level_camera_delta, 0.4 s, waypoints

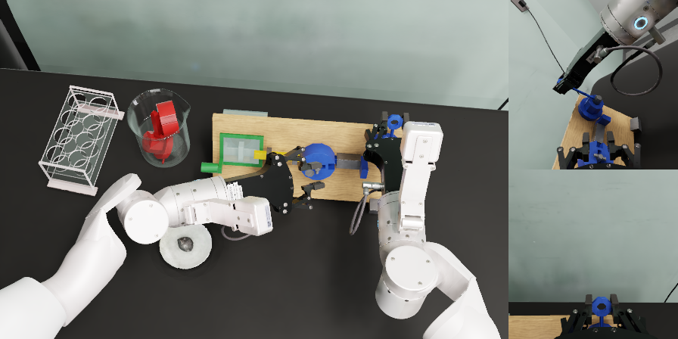R 203 800 466, 8 17 98, 100 0 -8, 22. L 86 851 406, 94 18 31, 15 59 -79, 23. Camera 1007, 0 90 44, 100 0 0

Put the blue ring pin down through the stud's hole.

R501511495500500500488 L500500500500500500501
